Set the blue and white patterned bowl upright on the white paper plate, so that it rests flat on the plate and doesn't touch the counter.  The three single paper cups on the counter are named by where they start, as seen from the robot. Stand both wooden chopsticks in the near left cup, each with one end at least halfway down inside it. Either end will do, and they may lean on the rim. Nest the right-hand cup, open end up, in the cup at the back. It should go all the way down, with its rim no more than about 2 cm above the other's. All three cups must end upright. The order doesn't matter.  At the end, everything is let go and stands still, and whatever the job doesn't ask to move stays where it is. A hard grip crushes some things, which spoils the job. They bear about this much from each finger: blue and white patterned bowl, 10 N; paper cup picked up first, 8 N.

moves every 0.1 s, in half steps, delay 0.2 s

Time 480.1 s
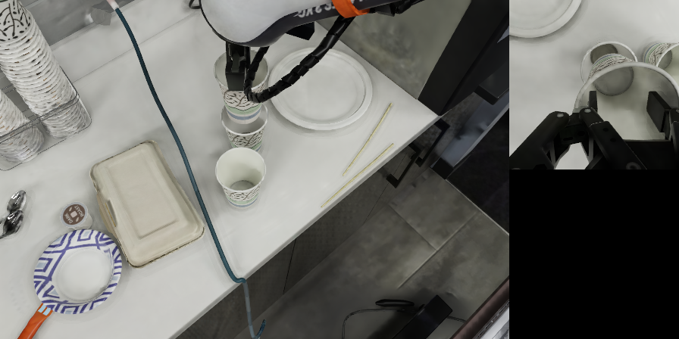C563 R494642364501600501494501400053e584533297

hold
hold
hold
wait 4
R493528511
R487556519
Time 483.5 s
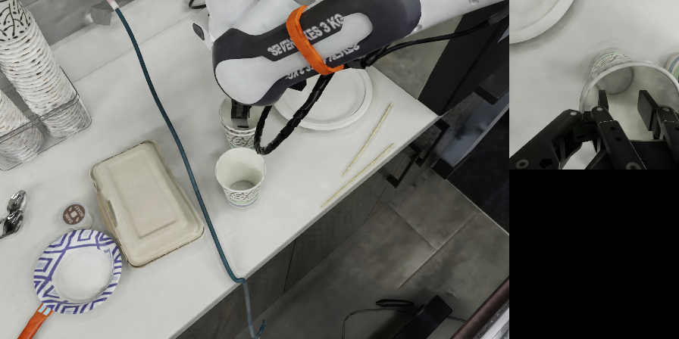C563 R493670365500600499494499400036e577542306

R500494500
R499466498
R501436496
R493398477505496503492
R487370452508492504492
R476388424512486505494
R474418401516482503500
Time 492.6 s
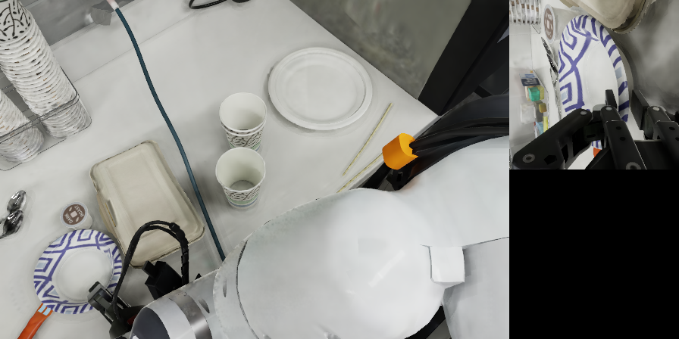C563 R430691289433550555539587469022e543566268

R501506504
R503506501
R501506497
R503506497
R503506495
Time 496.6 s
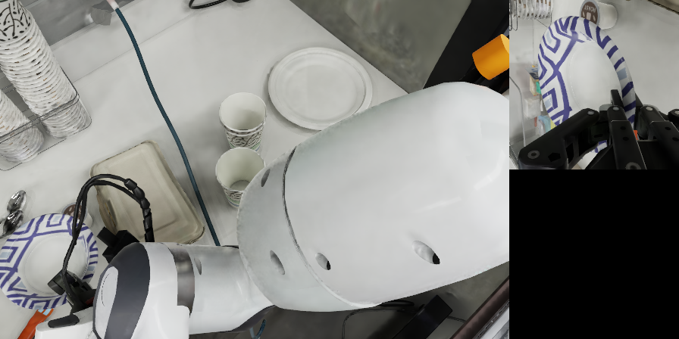C563 R428669288439563548550578461012e551553273

hold
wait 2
R519488519498504501500
R537474537498508501500
R556462552497510499500
R571450560496512499500
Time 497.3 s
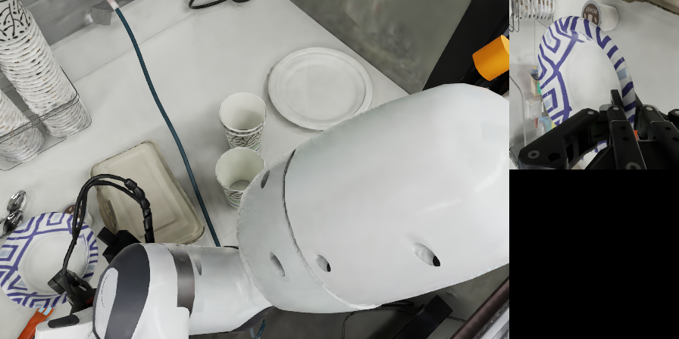C563 R428669289439563549549578461012e552552273

R582444560496512499500
R571452547494510500500
R575456546494510500500
R575460546492510500500
R581462550492510500500
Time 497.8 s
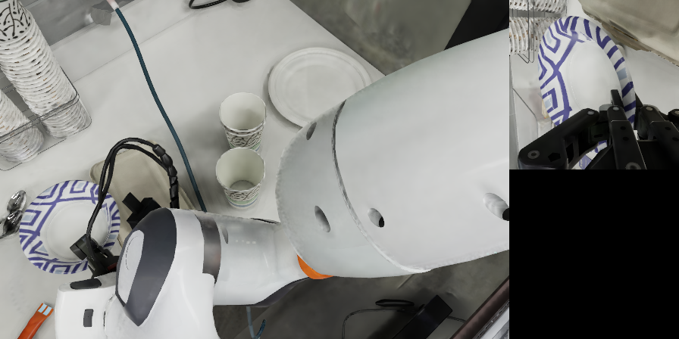C563 R437662300443562554547578459012e558545274

R569468541492508500500
R570470543492508500500
R572470544492508500500
R576470550492508500500
R564474539492506500500
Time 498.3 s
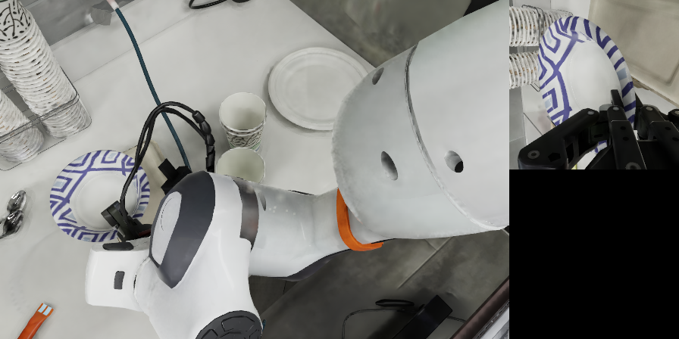C563 R448657310447563557544578456012e566538276

R567474540490506501500
R570476543492506502500
R576478550492508502500
R563480541492506502500
R563482541492504502500
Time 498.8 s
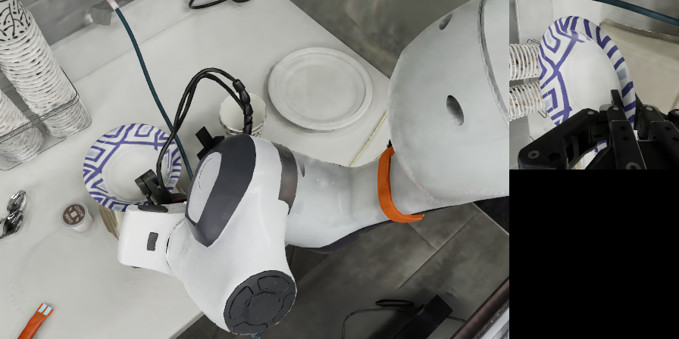C563 R460653320452564560542577452012e573533277

R564484545492504502500
R570486551492506502500
R559486542492504502500
R561488542494504502500
R564488543495504504500
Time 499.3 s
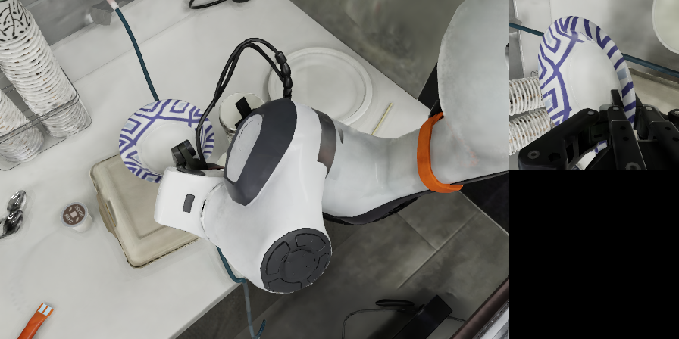C563 R472652330457565562539576448012e579530279

R570490549495504504500
R559490540493504504500
R560490544493504504500
R560490546495504504500
R566490551495504504500
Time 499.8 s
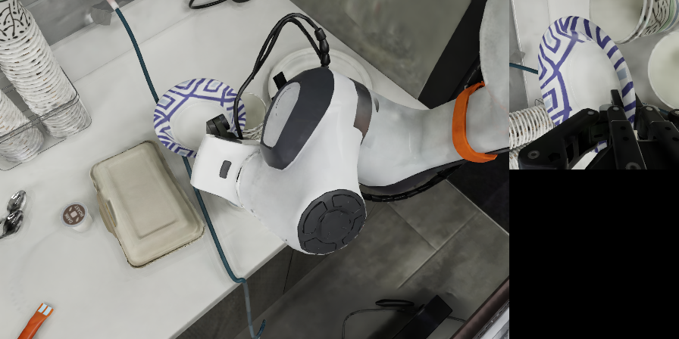C563 R484652341461566564536575445012e584528281

R557492541494504502500
R559490542494504502500
R560490546494504502500
R567490553495504504500
R555490544495504504500
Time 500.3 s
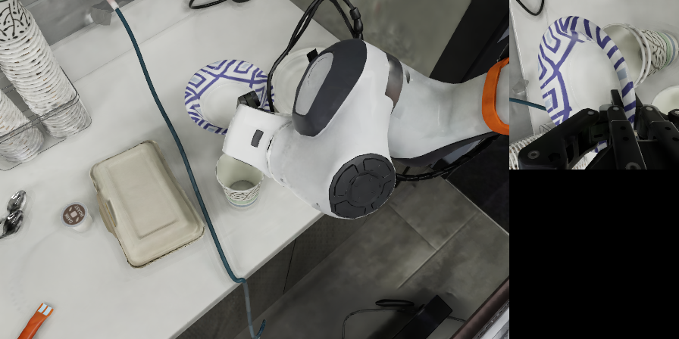C563 R495652351465566566533575442012e589526282

R558490545495504504500
R560490546495506504500
R566490551495506504500
R555492542494504502500
R558494545494504502500
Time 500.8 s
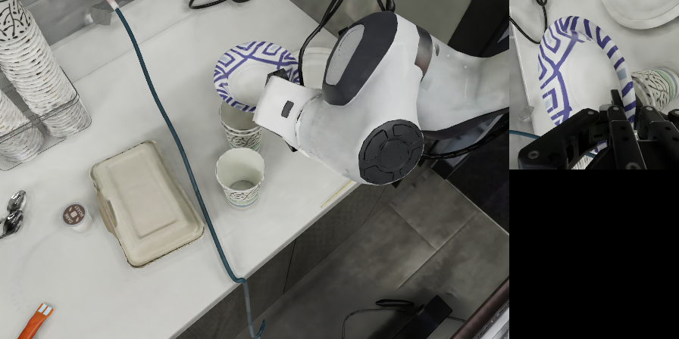C563 R506652361469567568530574440012e592525284

R559498547494504502500
R565500553494506502500
R554500544495504504500
R554512544495506504500
R552526545495506504500
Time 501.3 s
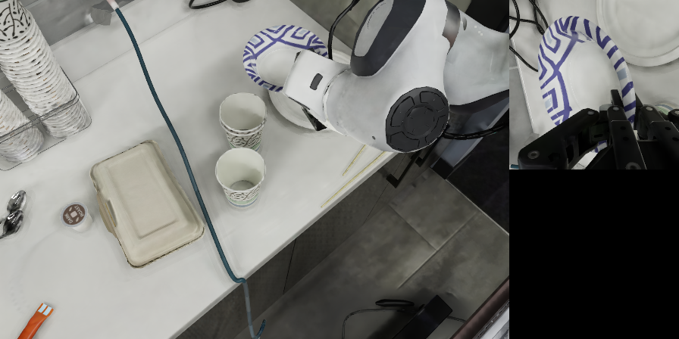C563 R518652371473568569526574438012e595525286

R555538550494508502500
R544540541494506500500
R535558539492508500500
R524572537492508500500
R521586540494508502500
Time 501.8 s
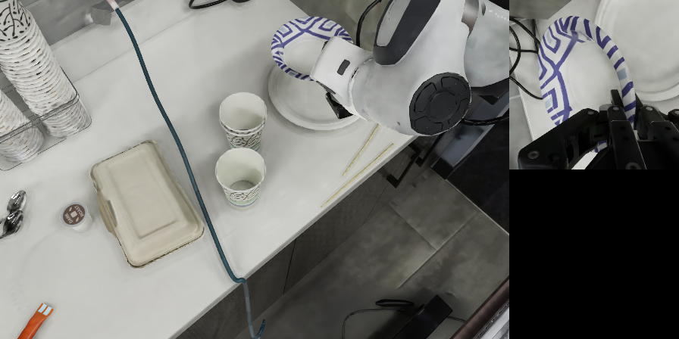C563 R529656379478568570522573436012e595526290

R513576534496506501500
R506584532496506501500
R498590528496506501500
R496592526498506501500
R494584523498506501500
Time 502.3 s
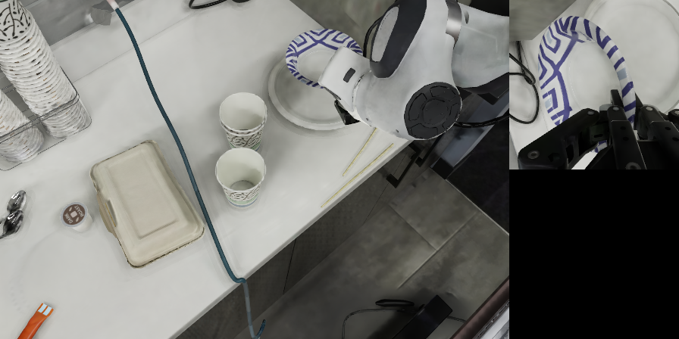C563 R535668383482570569518572433012e589531296

R494578521
R491566519497504503500
R491554519
R491544518
R490536516
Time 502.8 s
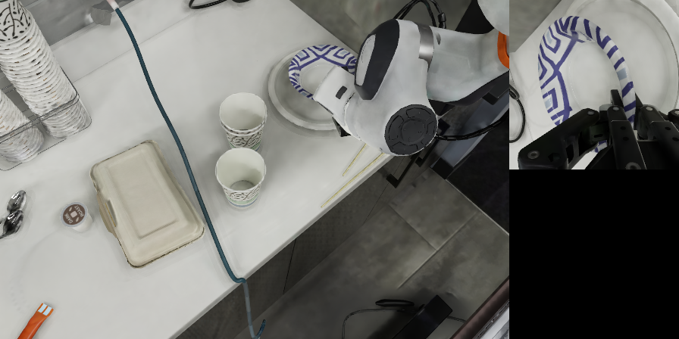C563 R537680385487570570515571431012e582537302

R489532512
R490530509499500503500
R490530509
R488532508
R488532508
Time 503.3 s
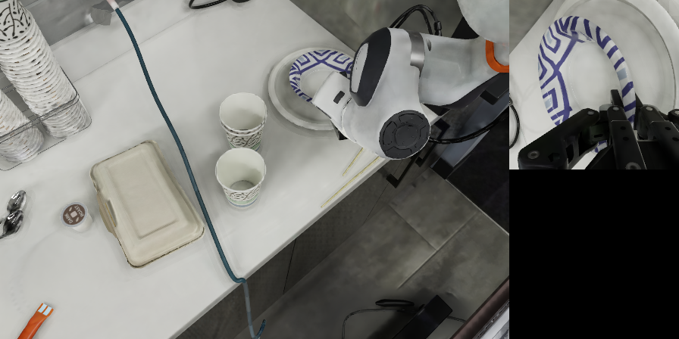C563 R537685386487570570515571431012e579540305

R488528508
R490522507
R490516507
R490512507
R490510507
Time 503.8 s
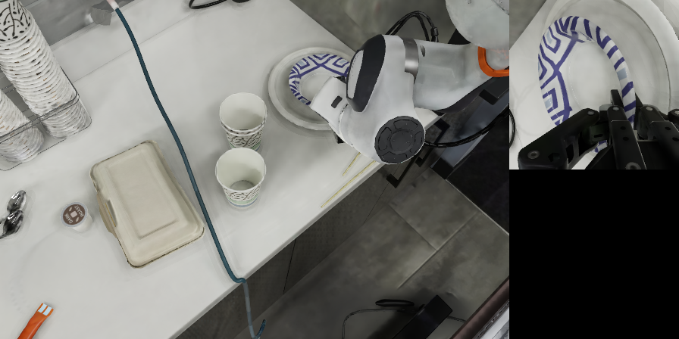C563 R537688386488570570515571431012e578542307

R490510507
R492510507
R495510506
R496508501
R497504499
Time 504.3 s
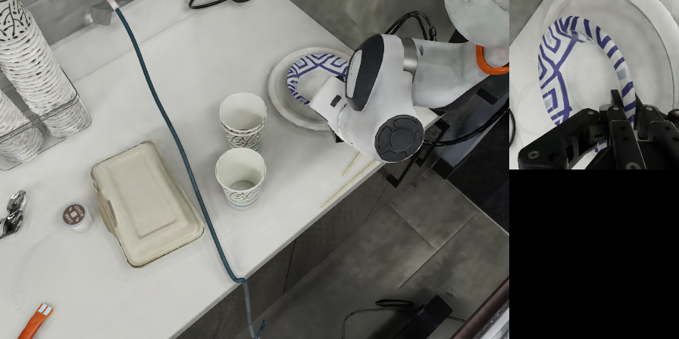C563 R536689387487570570514571431012e578542308

hold
hold
R499496498
R501496497
R501496497
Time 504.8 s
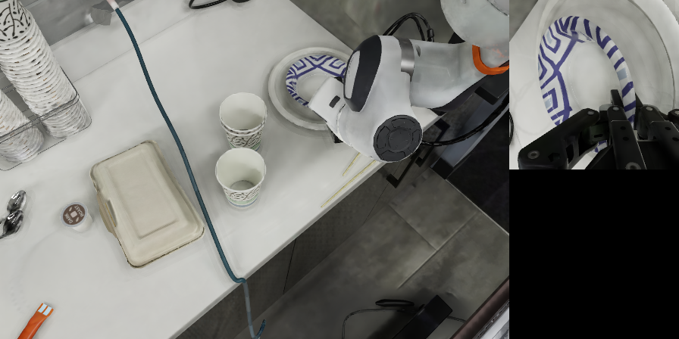C563 R536690387486571569514571431012e578543309

R501496497
R501496497
R501496497
R501496497
R501496497
R501496497
R501496497
R501496497
R501496497
R501496497
R501496497500500500510
R501498497500500500510
R501498497500500500507
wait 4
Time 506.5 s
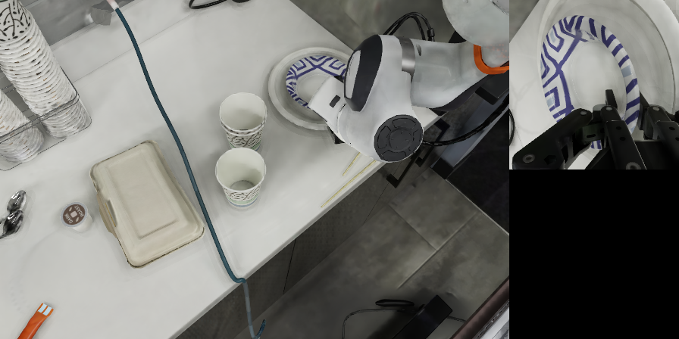C563 R536689387486571569514571431022e578542308

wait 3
R502486487
R506472473
R511458461499498498500
R515446453
R524450457495494489508
R532458463490488480508
R544470474484482469506
R553480481480476464500
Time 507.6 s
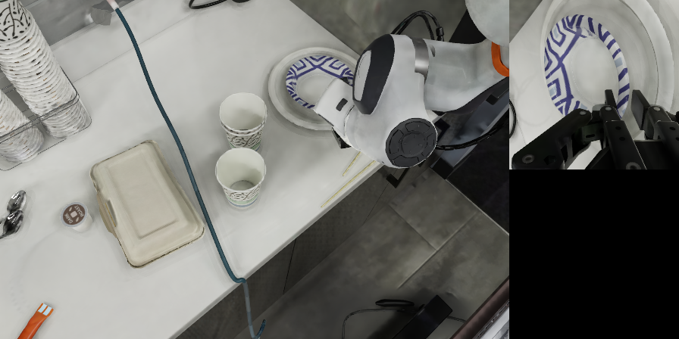C563 R537684381486572568517570430026e582538303

R555488487479472460500
R553494488477470459500
R550500491476470457500
R546504492476468457500
R541508496479468460500
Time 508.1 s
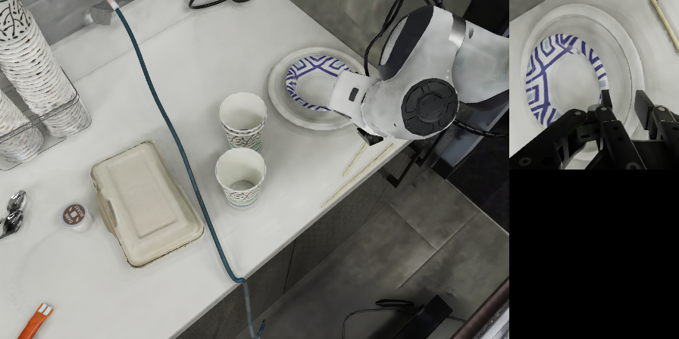C563 R547681377494582557541554426030e586534300

R532510496484474469500
R535512499482472468500
R540516500479472465500
R543518503478470463500
R542516506482474468500
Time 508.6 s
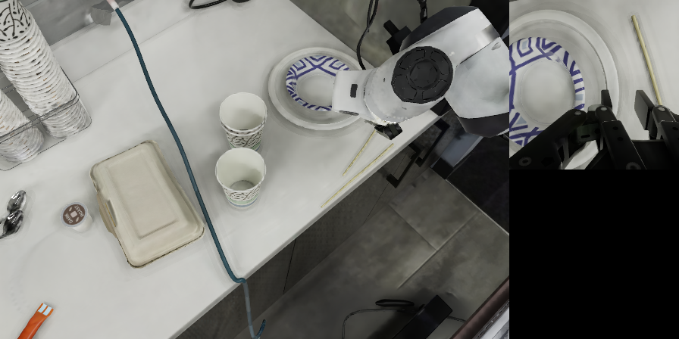C563 R554682376504588546561534429030e585533299

R542514506485478471500
R536512508486482475500
R532510509488484476500
R528510508489486478500
R521508508490488482500
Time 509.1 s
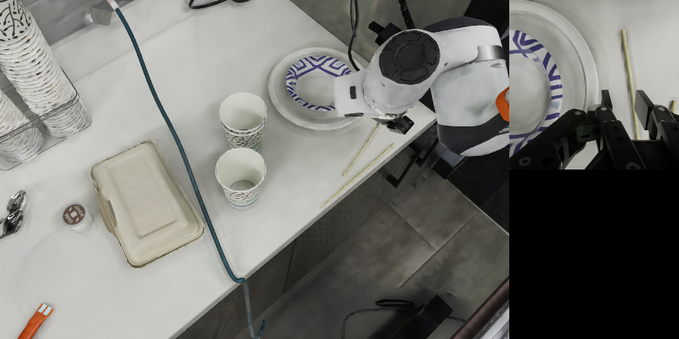C563 R560684376514591539575516436030e586533300

R519508509491490484500
R520508511490490482500
R518508511491490484500
R512506513492494488500
R506504513496496493500
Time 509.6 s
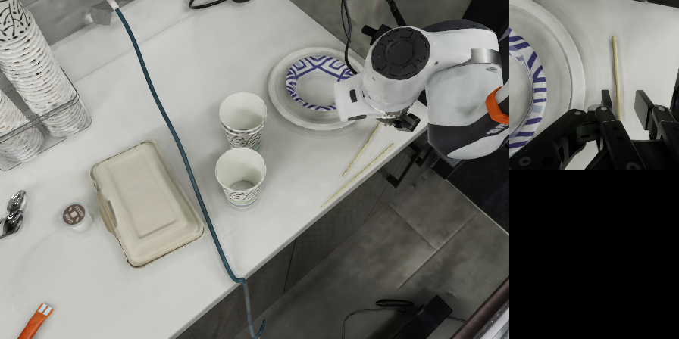C563 R564686375520591535581505441030e587534301

R504504513496498495500
R502502514
R502502514
R500502515
R499504511
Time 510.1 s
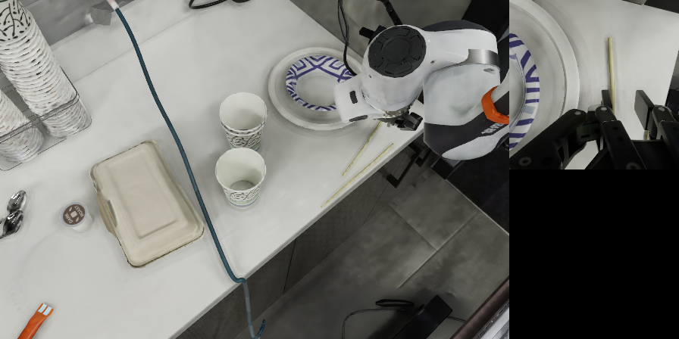C563 R565686375522591534582501443030e587534301

R500506506
R501506502
R500508500
R499506498
R498504501
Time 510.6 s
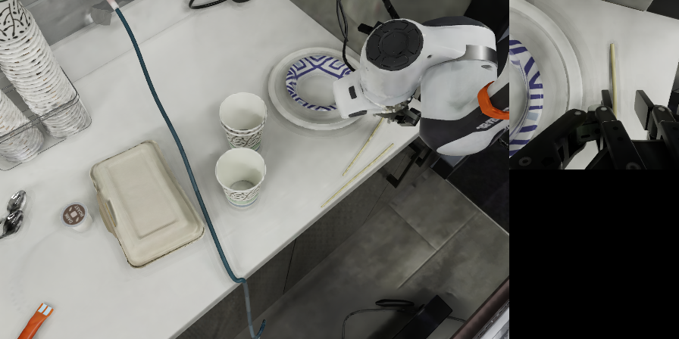C563 R565686377523591533582500443030e588534302

hold
hold
hold
hold
hold
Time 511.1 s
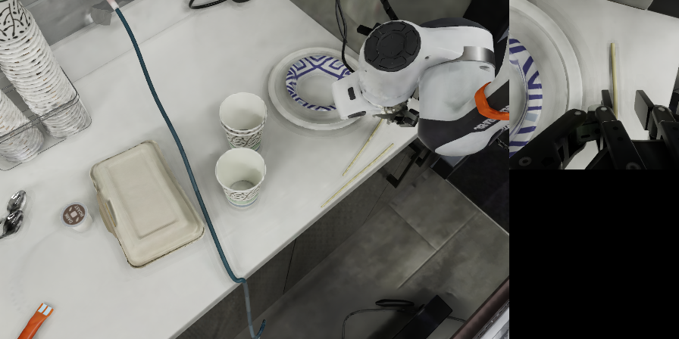C563 R565687377523591533582500443030e587534303

R501504502501500502494
R501510504501500502494
R502514508501498502495
R504518511
R502520514
R503522516
R503522518
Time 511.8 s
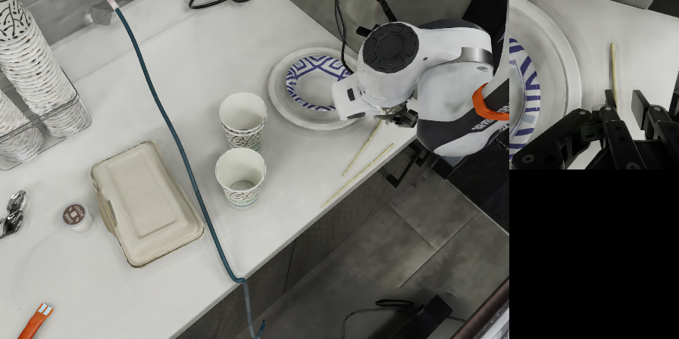C563 R565688377524591533582499443023e586535303

R503522518
R503520518
R503520518
R503518516
R502514512
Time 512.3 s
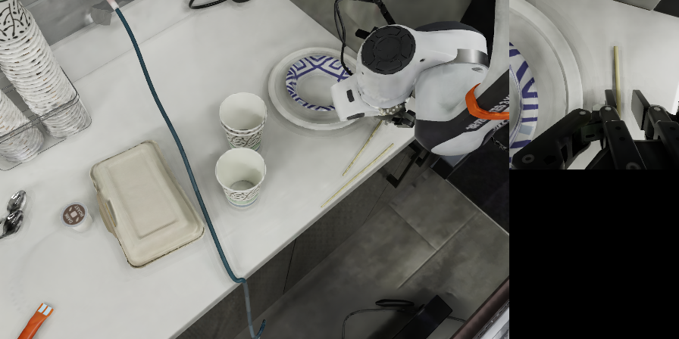C563 R566691379524591532582498443023e584538306

R501512510
R500510508
R500508508
R500506506
R500506506
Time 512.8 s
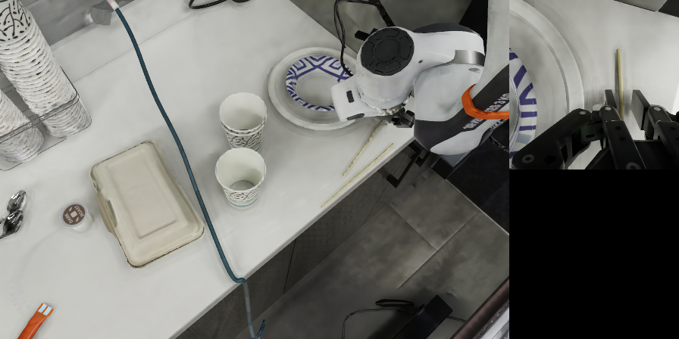C563 R566693380524591533582498443023e583539307

R500506506
R500506506
R502506506
R501506504
R501506504
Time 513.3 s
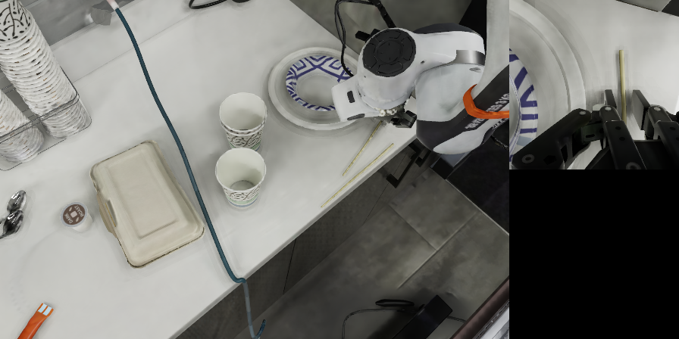C563 R566694381523591533583500444023e583540308

R499506503
R501506502
R501506502
R501508502
R501510502
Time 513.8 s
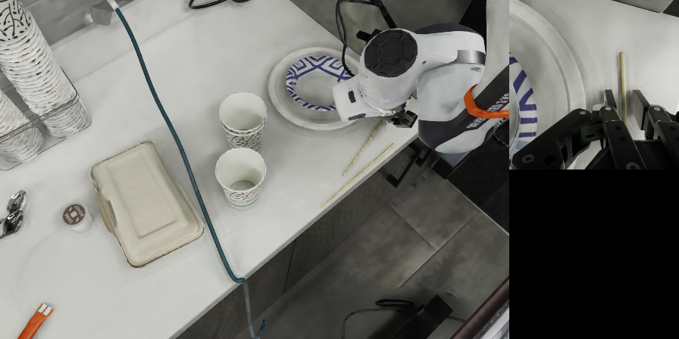C563 R567694381523591533583500443023e582540309

R501512504
R503512501
R503512501
R502512499
R502512499
R502512499
R502512499
R501512497
R500500500
hold
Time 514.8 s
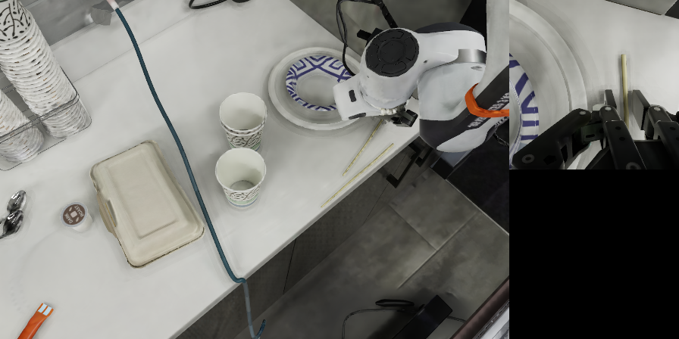C563 R567694382522591534583501444023e582541309

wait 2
R500500500500500500477
R499500498500500500477
R499500498500500500479
R499496496500500500488
R499496496
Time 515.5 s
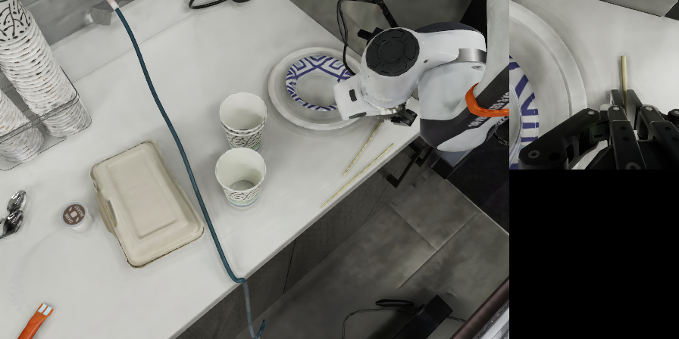C563 R567694382522591534583501443007e582540309

R499496496
R499496496
R499496496
R499496496
R499496496
R499496496
R494470495505498496496
R487446493508498493496
R464410486519496486496
R443378478528494481496
R425358469533492479496
R419350460538492480496
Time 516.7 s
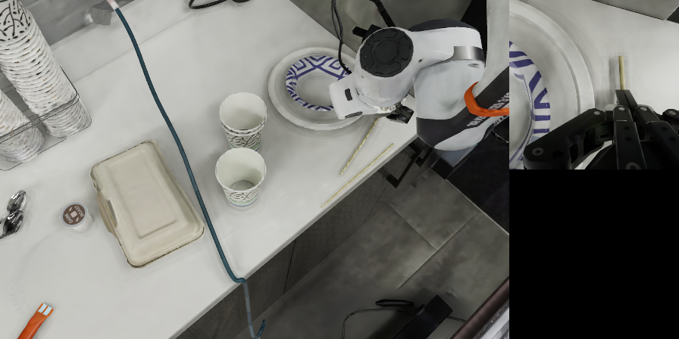C563 R564690383524589538584501445003e583538306

R422350459538492480496
R429354461538492480496
R432356464536492480496
R432358469536490480496
R428358472538490480496
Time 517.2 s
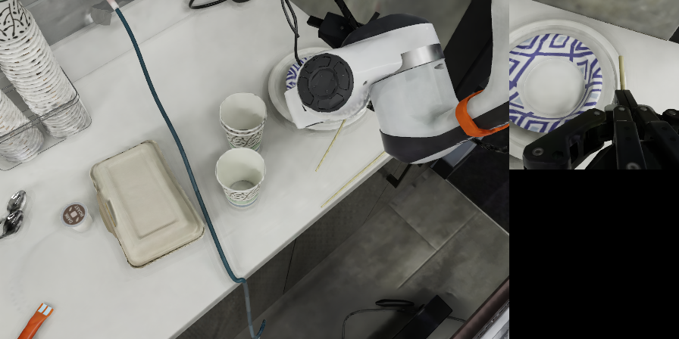C563 R546667377531576557587501451003e585530291

R423358476540490481496
R416364474540490481496
R409370472540490481496
R411392471537492484496
R414412472535492485496
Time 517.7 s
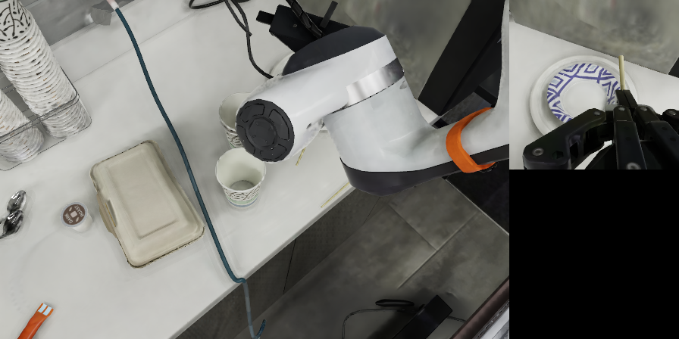C563 R531644371534558574591500458003e587527282

R417430476534492487496
R419452477532494488496
R425468479528494489496
R431476482524496490496
R441480487522498491496
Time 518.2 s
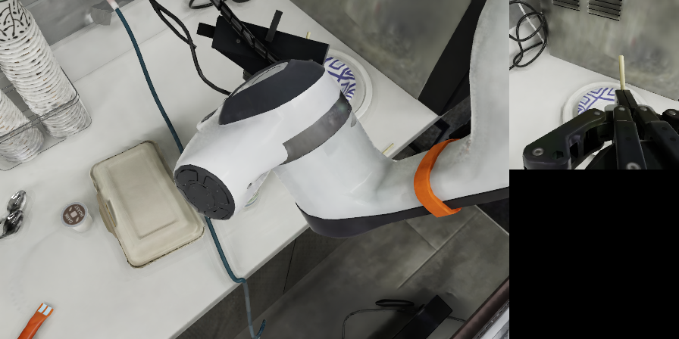C563 R516630365532541586594501465003e583528277

R451482490519498494496
R465484494515500495496
R471484494513500496496
R475484495513500496496
R475484493511500496496
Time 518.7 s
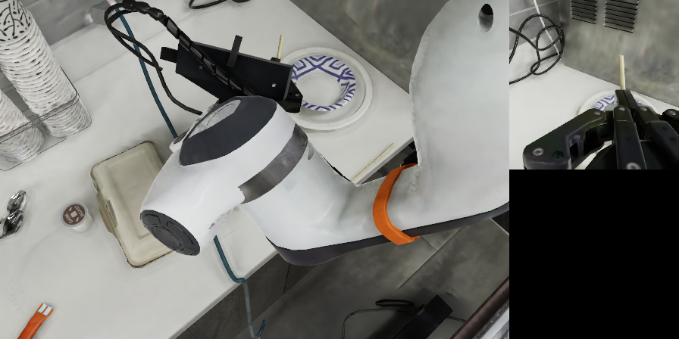C563 R507629362531532590595500468003e575531276

R476484491511500496496
R476486491511500496496
R476486491513500496496
R481486493512500498496
R486488494510502499496
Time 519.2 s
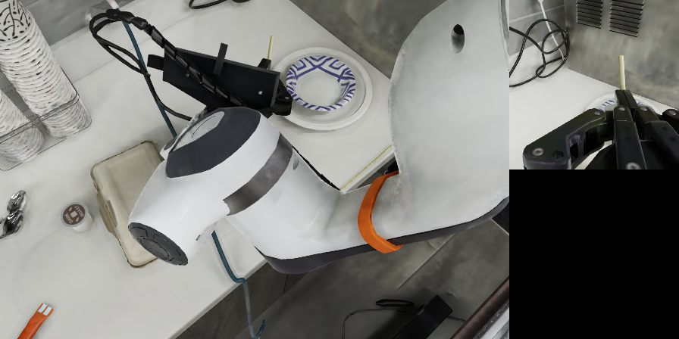C563 R504628361530529591595499469003e573533276

R491488497508502500496
R493486498508502500496
R495486497508502498496
R497486497508502498496
R497490497
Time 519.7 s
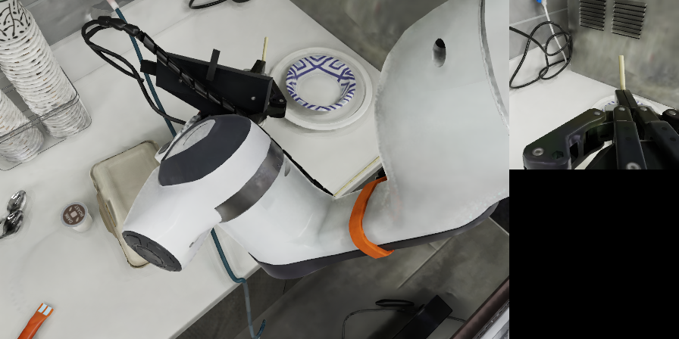C563 R502628361530527591595500469003e571534276

R497494497
hold
hold
hold
hold
